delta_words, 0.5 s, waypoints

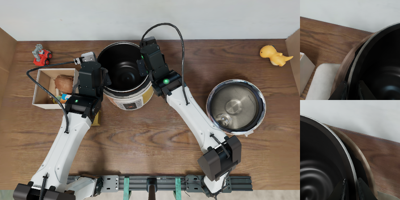R -21 617 361, -26 60 75, 95 4 30, 13. L -222 614 303, -21 58 79, 96 -4 28, 14. Camera 858, -1 96 27, 100 1 0

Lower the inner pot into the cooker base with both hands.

R left 3 down 17 away 2 ccw 1 tipright 2 close 13 L left 2 down 18 near 4 tipnear 2 ccw 2 tipleft 1 close 14
